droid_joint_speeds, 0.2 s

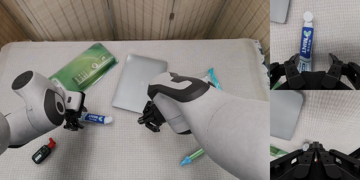R joints -4 1 21 -154 71 140 -13, 356 -40 101, -6 63 -77, -98 -19 -8, 1. L joints 5 -3 -7 -158 -29 149 72, 366 212 88, -6 -24 -97, -100 6 5, 64. Camera 152 -39 863, 41 4 -91, 2 -100 -3

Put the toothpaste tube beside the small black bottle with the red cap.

[0.06, 0.10, 0.06, 0.09, 0.14, -0.02, 0.06, 1.00, -0.01, 0.08, -0.02, 0.09, -0.12, -0.05, 0.24, 0.25]
